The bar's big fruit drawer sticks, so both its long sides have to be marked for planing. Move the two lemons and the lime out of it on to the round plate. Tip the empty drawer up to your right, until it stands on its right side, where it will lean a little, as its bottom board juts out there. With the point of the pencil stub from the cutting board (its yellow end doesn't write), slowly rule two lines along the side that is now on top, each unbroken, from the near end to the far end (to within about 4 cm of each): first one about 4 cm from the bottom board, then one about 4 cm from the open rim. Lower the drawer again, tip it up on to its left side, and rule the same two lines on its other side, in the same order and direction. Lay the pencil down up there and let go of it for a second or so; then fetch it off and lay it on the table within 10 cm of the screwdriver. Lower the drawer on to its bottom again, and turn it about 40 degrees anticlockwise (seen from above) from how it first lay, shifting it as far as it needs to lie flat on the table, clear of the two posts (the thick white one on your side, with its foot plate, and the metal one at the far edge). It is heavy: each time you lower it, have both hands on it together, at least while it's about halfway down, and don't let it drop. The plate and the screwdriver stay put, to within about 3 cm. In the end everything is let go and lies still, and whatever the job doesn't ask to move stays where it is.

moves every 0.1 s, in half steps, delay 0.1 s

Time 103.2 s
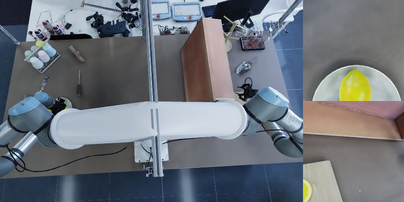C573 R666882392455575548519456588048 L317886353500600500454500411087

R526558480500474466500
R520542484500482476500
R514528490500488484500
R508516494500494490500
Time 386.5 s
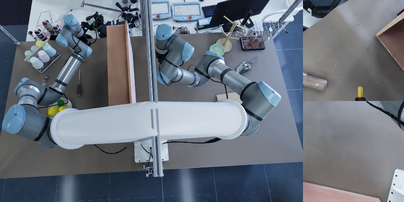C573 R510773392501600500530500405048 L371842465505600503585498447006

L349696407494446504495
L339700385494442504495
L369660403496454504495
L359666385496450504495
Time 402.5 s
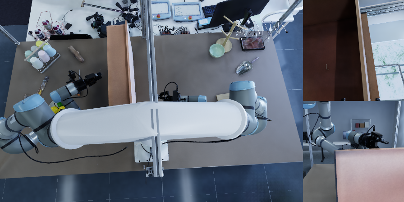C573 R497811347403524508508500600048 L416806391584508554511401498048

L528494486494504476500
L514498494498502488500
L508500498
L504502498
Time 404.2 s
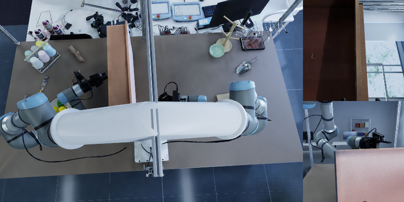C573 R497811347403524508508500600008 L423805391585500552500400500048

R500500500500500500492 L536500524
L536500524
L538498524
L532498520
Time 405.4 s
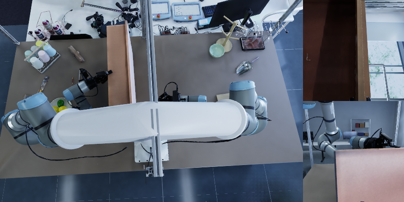C573 R497811347403524508508500600000 L431805396585501552500400500016

L500498500500500500490
L500498500500500500490
L500498500500500500490
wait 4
L510498500500500502490
L520496502500500504490
L530494502500500508490
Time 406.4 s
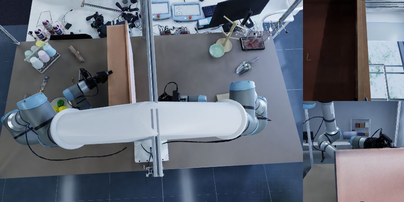C573 R497811347403524508508500600000 L431805396585501552501400501010

R498498502 L540492504500500510490
R498498502 L546490504500500512490
R498498502 L538492502500500510490
R498496504 L540492502500500510490
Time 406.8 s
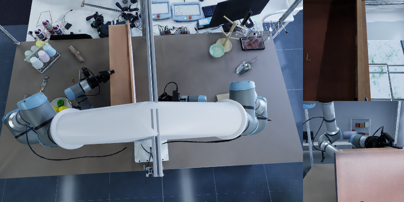C573 R497811347403524508508500600000 L435804397585504552505400501010

R498496504 L540492502500500510490
R498496504 L544492504500500512490
R498496502 L548492504500500512490
R498498502 L550492504498500512490
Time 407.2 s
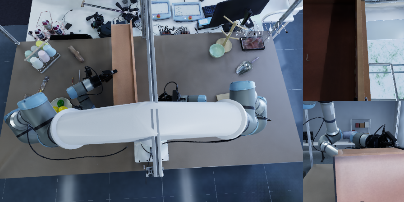C573 R496810347403524508508500600000 L439803397585508552509400501010

R498498502 L546492504498500512490
R494498500 L546494504498500512490
R490498500 L548494504498500512490
R488500498 L548496504500500512490
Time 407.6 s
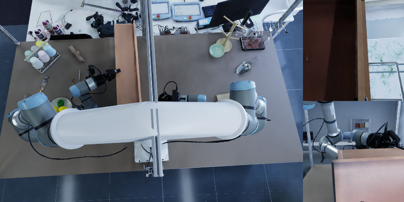C573 R496810347403524508508500600000 L446802398584513552515401502010

R486500498 L550496504500500512490
R484500498 L550496504500500514490
R484500498 L550496504500500514490
R484500496 L550498504498500514490
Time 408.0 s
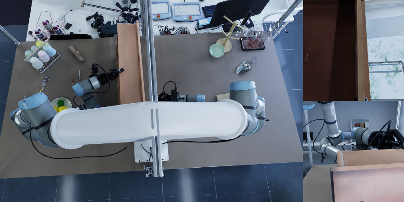C573 R494809347403524508508500600000 L451801398583518552520402502010

R496504498 L550498504498500514490
R508508498 L550500504498500512490
R520512500 L552500504498500512490
R528514500 L552500504500500512490
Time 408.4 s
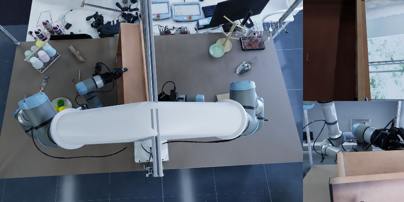C573 R494809347403524508508500600000 L457801399582523552525403503010

R534516500 L552502502500500514490
R536516502 L552502502500500514490
R530514502 L542502502500500512490
R532514502 L542502502498500512490
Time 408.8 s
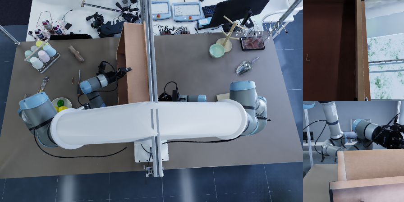C573 R497811348403524508508500600000 L462801399581527552530405503011

R532516502 L544504502498500512490
R536516502 L546504502498502512490
R538518502 L550506502498502512490
R538518502 L550506502498502512490
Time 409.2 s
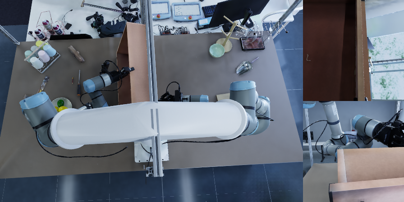C573 R501812348403524508508500600000 L467801400580531552534406503011

R538520502 L552506502498500512490
R532516502 L544506502498500510490
R532516502 L544508502500500512490
R534516502 L546508502500500512490
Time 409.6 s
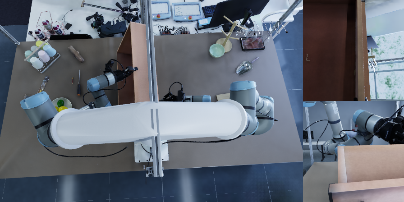C573 R505815348403524508508500600000 L473802401578535552539408504010

R536516502 L548508502500502512490
R538518502 L550510502498502512490
R540518502 L552510502498502512490
R540518504 L552510502498500512490
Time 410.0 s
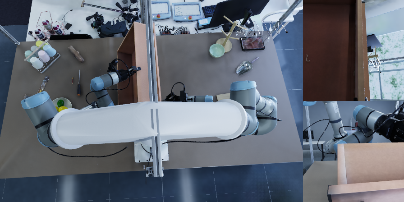C573 R509817349403524508508500600000 L478802401576539551544410504010

R534514502 L544508500500500510490
R534516502 L544508502500500512490
R534516502 L544508502500500512490
R536518502 L548510502500500512490
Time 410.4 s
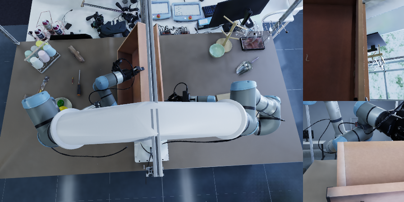C573 R513819349403524508508500600000 L483804401574543551548412505010

R538520504 L550510502500500512490
R540522504 L552510502500500512490
R540522504 L552510502498502512490
R540522504 L552510502498502512490
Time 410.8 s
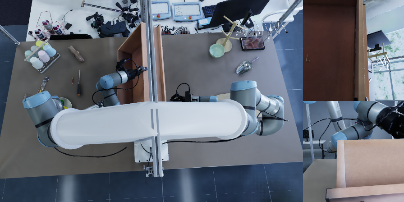C573 R517822349403524508508500600000 L488805402571548551553415505011

R540522502 L552512502498502512490
R538524502 L552514502498502512490
R538524502 L552514502500502512490
R538524502 L552514502500500512490
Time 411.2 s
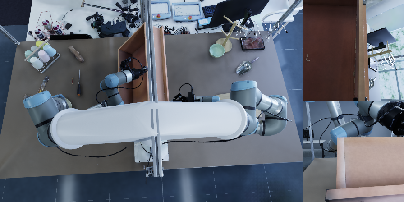C573 R522825350403524508508500600000 L494807403569552550557418506011

R540524502 L552514502500500512490
R540524502 L552516502500500512490
R538524502 L550516502500500512490
R538524502 L550516502498500512490
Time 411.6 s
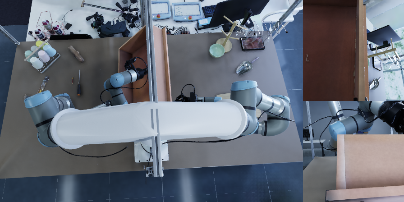C573 R526828350403525508508500600000 L499809403566556551562421506011

R538526502 L550518502498502512490
R536526502 L550518502498502512490
R536526502 L550520500498502512490
R536528502 L550520502500500512490
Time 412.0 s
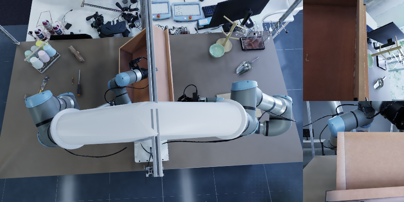C573 R531831351403524508508500600000 L505811404563559550566425507011

R536528502 L550520502500500512490
R536526502 L548520502500500512490
R536526502 L548520500500500512490
R536528502 L548522500498502514490
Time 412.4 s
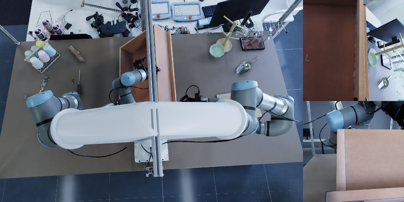C573 R535835351403525508508500600000 L510814404560563550569428507011

R534528502 L548524500498502514490
R534530502 L548524500498502514490
R534530502 L548524500498502512490
R534530502 L548524500500500512490
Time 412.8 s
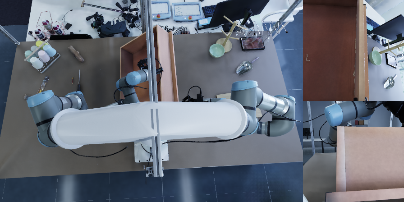C573 R539839352403525508508500600000 L515817405556567549574433507011

R534530502 L548524500500500512490
R532530502 L546526502500500512490
R532530500 L546526502500500512490
R530530500 L546528500498502512490
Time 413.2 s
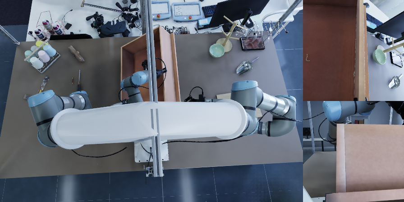C573 R543844352403525508508500600000 L520820405552569549577437508011

R530532500 L546528500498502512490
R530532500 L546528500498502514490
R530532500 L544530500498500514490
R528532500 L544530500498500514490
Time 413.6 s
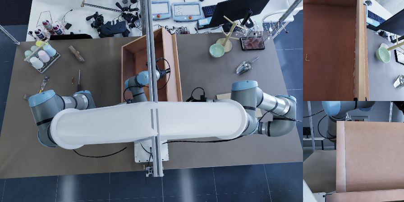C573 R546848352403525508508500600000 L525823405549573549580441508011

R528532500 L542530500500500512490
R526532500 L542530500500500512490
R526532500 L542532500500502512490
R524532500 L542532500498502512490
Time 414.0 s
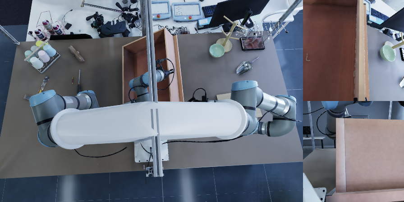C573 R550853353404525508508500600000 L529827406545575548583445508011

R524534498 L542534500498502514490
R524534498 L542534500498500514490
R524534498 L540534500498500514490
R524532498 L538532500500500512490
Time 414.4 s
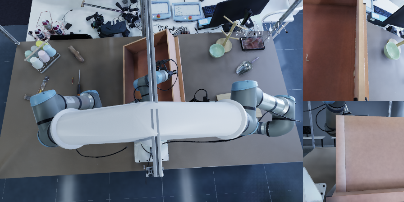C573 R553858353404525508508500600000 L534831406541578548586450508011

R524532498 L536532500500500512490
R526534498 L536530500500500512490
R526534498 L534530500498502512490
R526534498 L534530500498502512490
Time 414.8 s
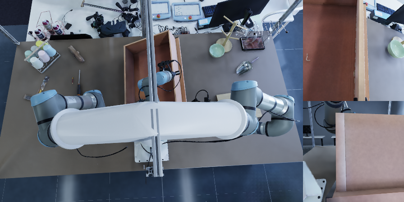C573 R557863354404525508508500600000 L538835407536580548589455509011

R520526498 L528524500498502508490
R520526498 L526524500500500508490
R520528498 L526524500500500508490
R522530498 L526524500500500508490
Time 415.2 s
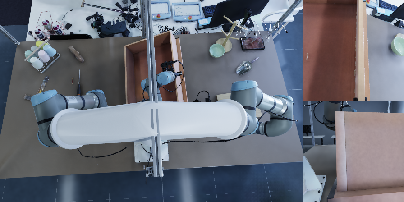C573 R559867354404525508508500600000 L541838407533582547590458509011

R524534498 L528526500500500510490
R520526498 L524520500500500508490
R526522496 L522520500500500508490
R532518496 L518516500500500506490
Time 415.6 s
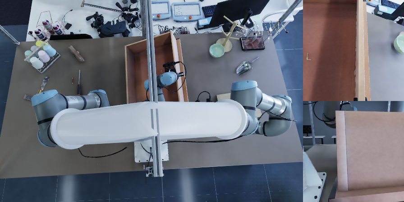C573 R562870354403524508508500600000 L543841407530583547592462509010

R538518494 L518516500500500506490
R544516494 L518516500500502506490
R548516494 L518516500500502506490
R550516494 L518518500500502506490
